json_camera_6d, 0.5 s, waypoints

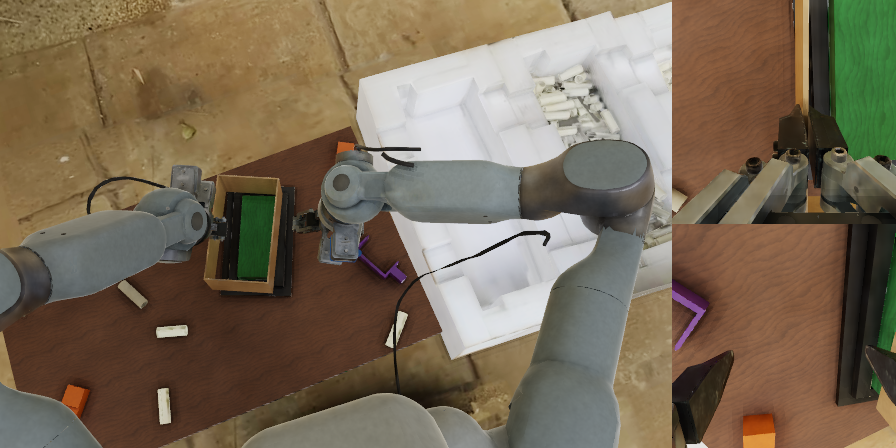R -25 18 1254, -18 22 96, -98 -7 -17, 85. L -232 12 1220, 2 6 100, 100 6 -3, 3. Camera 1447, 0 -30 -95
{"right": {"position": [-0.025, 0.018, 1.254], "rotation": [-0.031, 0.974, -0.225, -0.983, -0.071, -0.171], "gripper": 0.085}, "left": {"position": [-0.232, 0.012, 1.220], "rotation": [0.063, -0.997, 0.055, 0.998, 0.062, -0.025], "gripper": 0.003}}

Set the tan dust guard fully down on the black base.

{"right": {"position": [-0.024, 0.019, 1.255], "rotation": [-0.032, 0.975, -0.220, -0.981, -0.073, -0.182], "gripper": 0.086}, "left": {"position": [-0.221, 0.009, 1.235], "rotation": [0.031, -0.998, 0.052, 1.000, 0.030, -0.007], "gripper": 0.000}}
